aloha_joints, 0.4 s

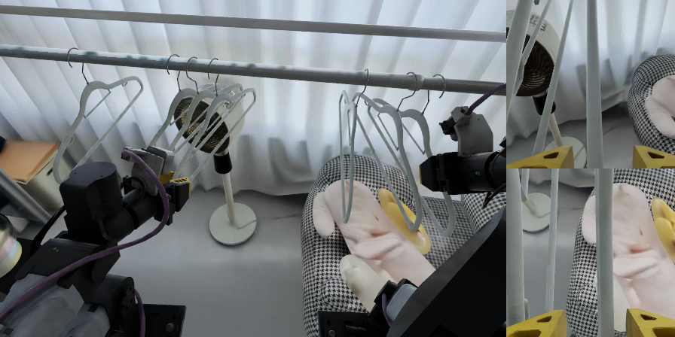R joints -42 61 52 -52 -29 -42, 238 -339 177, 64 8 -76, 12 -99 0, 30. L joints -6 21 9 -9 17 6, 237 156 140, 86 -38 -33, -40 -91 0, 28. Camera -113 -17 568, 67 4 -74, 4 -100 -1
[-0.109, 0.365, 0.162, -0.149, 0.288, 0.103, 0.30, -0.733, 1.068, 0.905, -0.904, -0.505, -0.725, 0.31]

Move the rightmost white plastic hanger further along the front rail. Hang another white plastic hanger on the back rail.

[-0.134, 0.356, 0.078, 0.002, 0.233, 0.065, 0.13, -0.711, 1.089, 0.852, -0.823, -0.486, -0.683, 0.17]
